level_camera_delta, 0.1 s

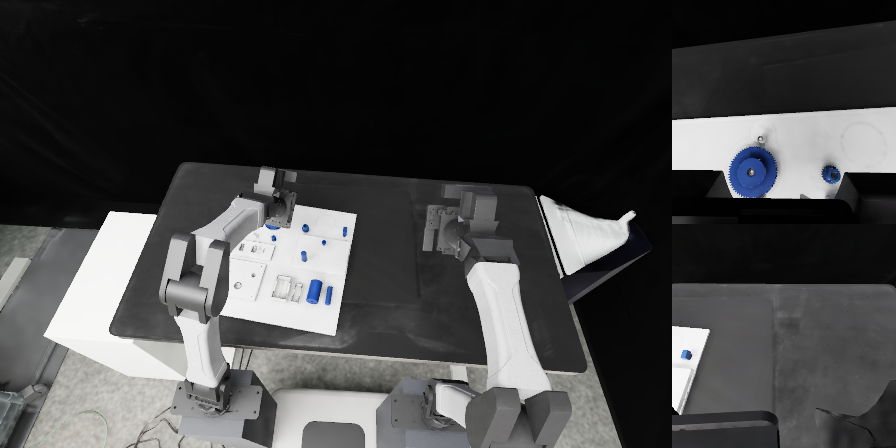R 268 707 437, 3 69 72, 100 1 -4, 72. L -133 855 587, 15 80 59, 97 0 -25, 33. Camera 913, 2 83 56, 100 -3 0

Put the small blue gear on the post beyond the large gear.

R500500500500500500500 L526480485501508501499
